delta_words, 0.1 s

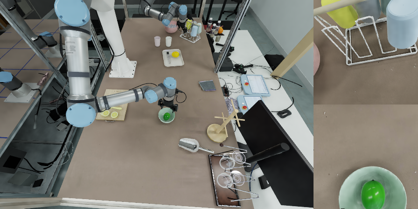R 61 890 548, 0 100 0, 91 0 -40, 88. L 275 840 1620, 11 90 43, 62 28 -73, 88. Camera 1009, -2 83 56, 100 3 0

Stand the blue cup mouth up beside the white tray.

R right 0 tipaway 0 L right 116 up 24 away 22 tipaway 8 ccw 14 tipright 19
